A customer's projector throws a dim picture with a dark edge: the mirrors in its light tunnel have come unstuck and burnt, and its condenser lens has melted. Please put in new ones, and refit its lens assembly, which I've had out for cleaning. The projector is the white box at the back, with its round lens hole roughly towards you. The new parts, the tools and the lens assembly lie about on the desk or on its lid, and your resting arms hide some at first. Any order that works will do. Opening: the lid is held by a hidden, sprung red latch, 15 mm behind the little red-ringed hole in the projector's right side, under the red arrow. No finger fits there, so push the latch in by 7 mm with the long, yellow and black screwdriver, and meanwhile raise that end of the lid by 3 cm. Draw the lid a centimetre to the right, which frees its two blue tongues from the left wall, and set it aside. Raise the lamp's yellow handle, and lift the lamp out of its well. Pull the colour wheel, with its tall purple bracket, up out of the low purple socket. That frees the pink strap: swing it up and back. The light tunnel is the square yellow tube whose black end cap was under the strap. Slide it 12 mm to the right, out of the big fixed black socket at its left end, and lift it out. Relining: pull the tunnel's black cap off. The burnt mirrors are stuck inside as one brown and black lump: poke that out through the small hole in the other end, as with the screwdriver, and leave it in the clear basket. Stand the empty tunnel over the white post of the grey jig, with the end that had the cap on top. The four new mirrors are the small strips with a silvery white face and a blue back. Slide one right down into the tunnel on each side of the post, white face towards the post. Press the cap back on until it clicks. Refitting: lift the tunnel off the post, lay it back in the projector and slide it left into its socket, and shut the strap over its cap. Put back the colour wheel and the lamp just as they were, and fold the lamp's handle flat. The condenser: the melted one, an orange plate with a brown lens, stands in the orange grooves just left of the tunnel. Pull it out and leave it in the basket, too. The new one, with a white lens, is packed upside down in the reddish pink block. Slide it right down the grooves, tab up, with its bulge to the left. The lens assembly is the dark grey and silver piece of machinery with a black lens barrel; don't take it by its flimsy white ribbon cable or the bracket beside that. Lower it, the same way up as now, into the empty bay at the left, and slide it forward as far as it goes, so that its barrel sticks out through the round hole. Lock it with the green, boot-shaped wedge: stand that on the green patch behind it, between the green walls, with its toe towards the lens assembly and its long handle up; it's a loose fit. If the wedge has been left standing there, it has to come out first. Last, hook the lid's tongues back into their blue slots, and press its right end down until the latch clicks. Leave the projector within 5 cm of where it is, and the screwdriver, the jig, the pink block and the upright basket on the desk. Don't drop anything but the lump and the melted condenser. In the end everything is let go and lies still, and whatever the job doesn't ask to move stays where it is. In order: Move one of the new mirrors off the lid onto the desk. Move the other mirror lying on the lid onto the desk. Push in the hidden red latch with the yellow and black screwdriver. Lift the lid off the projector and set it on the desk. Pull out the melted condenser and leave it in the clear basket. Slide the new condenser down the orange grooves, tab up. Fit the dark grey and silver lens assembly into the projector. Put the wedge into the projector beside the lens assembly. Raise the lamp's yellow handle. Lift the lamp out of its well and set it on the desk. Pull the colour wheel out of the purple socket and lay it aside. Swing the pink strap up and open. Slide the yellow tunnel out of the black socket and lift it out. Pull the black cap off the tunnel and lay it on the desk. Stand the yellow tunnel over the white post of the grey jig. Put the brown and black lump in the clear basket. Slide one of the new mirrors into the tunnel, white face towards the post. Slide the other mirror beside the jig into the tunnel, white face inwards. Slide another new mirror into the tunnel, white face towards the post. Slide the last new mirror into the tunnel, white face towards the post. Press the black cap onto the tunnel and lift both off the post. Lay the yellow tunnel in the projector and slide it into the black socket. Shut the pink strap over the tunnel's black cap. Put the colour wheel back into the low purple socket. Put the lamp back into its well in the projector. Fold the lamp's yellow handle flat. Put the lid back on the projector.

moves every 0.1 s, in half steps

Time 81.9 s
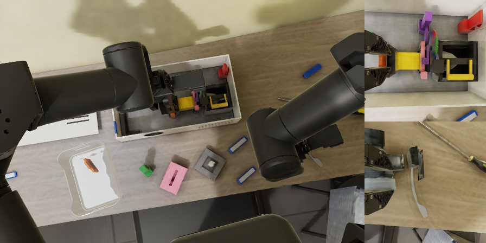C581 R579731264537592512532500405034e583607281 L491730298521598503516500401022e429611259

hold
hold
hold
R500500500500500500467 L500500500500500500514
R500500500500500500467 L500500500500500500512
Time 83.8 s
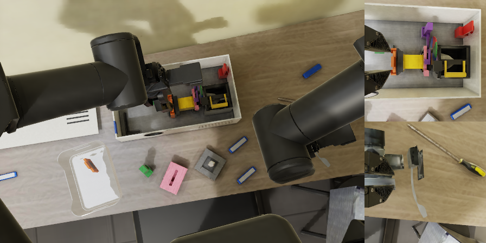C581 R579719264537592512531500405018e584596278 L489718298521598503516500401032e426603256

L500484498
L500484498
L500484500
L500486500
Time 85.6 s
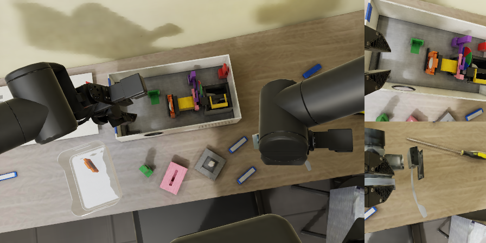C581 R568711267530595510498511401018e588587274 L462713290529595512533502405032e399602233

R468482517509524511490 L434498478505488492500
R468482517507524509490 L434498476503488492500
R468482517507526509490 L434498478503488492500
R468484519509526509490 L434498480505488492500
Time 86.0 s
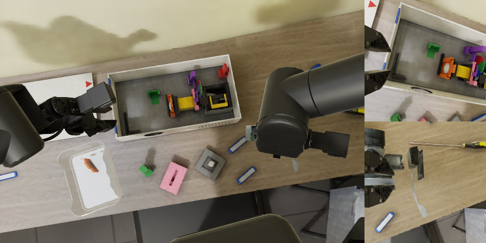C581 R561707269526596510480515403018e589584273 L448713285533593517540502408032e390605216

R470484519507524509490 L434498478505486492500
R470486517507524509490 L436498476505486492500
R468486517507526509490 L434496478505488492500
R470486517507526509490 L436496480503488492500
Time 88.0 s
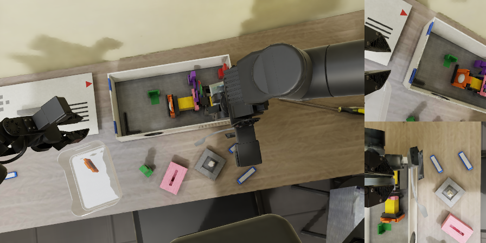C581 R523695284500600505401501488018e592579269 L431712279537590524550502414032e384615194

R471500511499524508490
R471498511499524508490
R483500507500512504490
R485500507500510504490
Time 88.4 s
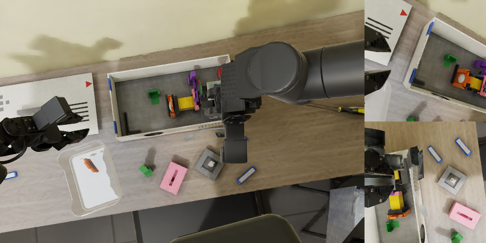C581 R519695285497600504400497501018e591580270 L431712279537590524550502414032e384615194

R483500509500512504490
R481500510502514504490
R483500510502512504490
R483500507500512504490
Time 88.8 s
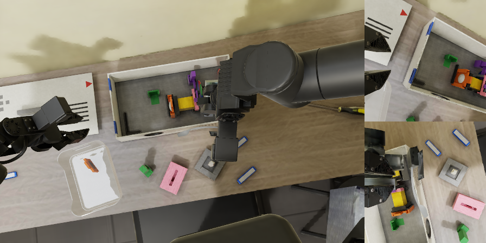C581 R516695286495600504401495509018e590581271 L431712279537590524550502414032e384615194

R483500507500512504490
R487498507500508504490
R493498505
R497498506
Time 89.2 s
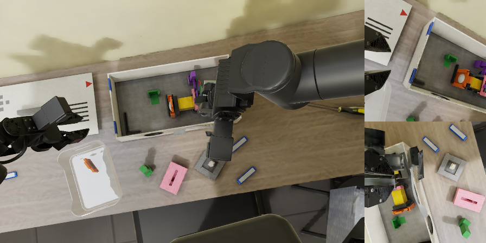C581 R515695286494600504401494514018e590581271 L431712279537590524550502414032e384615194

R497498506
R497498506
R497498506
R497500506
R498500504
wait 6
R481502506500516504490
R465502513497532508490
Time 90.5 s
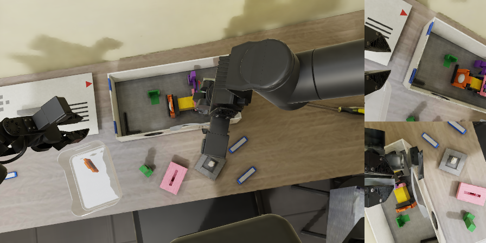C581 R512695288492600504403491523018e589582272 L431712279537590524550502414032e384615194

R455504512495536510490
R455504512493536509490
R455506512493534509490
R455508512493536509490
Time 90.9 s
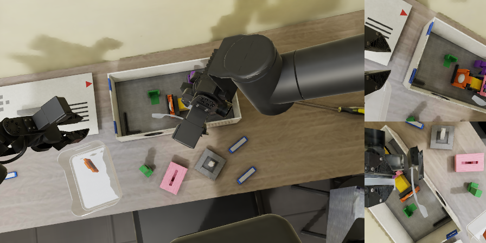C581 R503696292486599503414486548018e585586275 L431712279537590524550502414032e384615194

R455508512493536509490
R455508512491536509490
R455510512491536509490
R453512512491536509490
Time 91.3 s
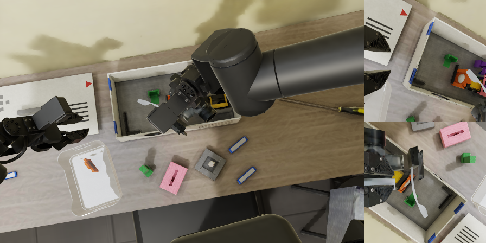C581 R495698295480598502431485571018e580591278 L431712279537590524550502414032e384615194

R453512510489534509490
R453512512489534509490
R453514512489536509490
R451514510487536509490
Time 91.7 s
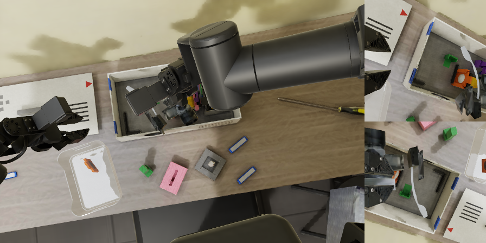C581 R486701298475597501453487587018e574599280 L431712279537590524550502414032e384615194

R451516510487534511490
R453516512487534511490
R457516510487532509490
R461514508489526507490
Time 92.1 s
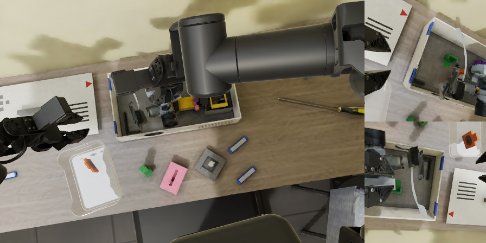C581 R478704301469595500476492597018e569606282 L431712279537590524550502414032e384615194

R467512505489522505490
R480506500494512503490
R484504501496508504490
R484504501496510504490e492526501
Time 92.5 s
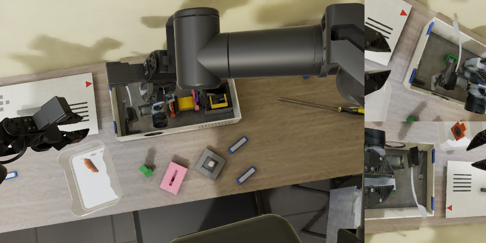C581 R474705302467594499487496599018e566610282 L431712279537590524550502414032e384615194

R482506500494512503490e492528501
R480506496494510503490
R482504498496508504490
R482504500496508504490
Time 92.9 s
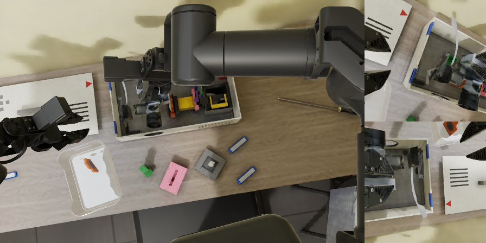C581 R472707303465594499493498600018e565614282 L431712279537590524550502414032e384615194

R486502501496508504490
R490500497
R494498495
R496498496
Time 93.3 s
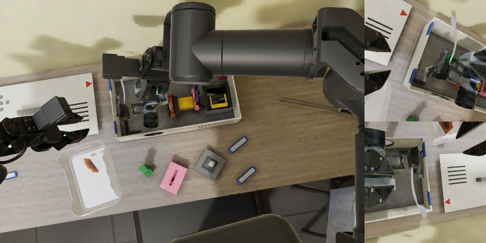C581 R471707303464593499497500600018e564615282 L431712279537590524550502414032e384615194

R496498496
R494498495
R494498495
R496498496
R496498496
R496498496
R496498496
R496498496
R496500498
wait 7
R500504500
R500508502
R500512502
R500514502500500502490
